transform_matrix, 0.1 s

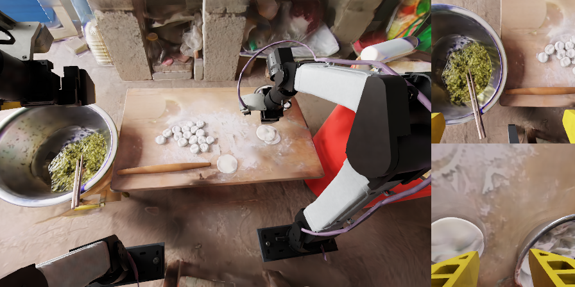R 395 -218 81, 32 -1 -95, 95 -1 32, 39. L 273 272 314, 44 -1 -90, 1 -100 1, 94. Camera -10 39 601, 49 -13 -86, -13 -99 7
right matrix: 0.015 0.948 0.319 0.395 1.000 -0.013 -0.010 -0.218 -0.006 0.319 -0.948 0.081; gripper: 0.039
left matrix: 0.897 0.006 0.442 0.273 0.011 -1.000 -0.010 0.272 0.442 0.014 -0.897 0.314; gripper: 0.094

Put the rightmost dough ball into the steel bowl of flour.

right matrix: -0.004 0.973 0.229 0.385 1.000 0.007 -0.015 -0.179 -0.016 0.229 -0.973 0.081; gripper: 0.038
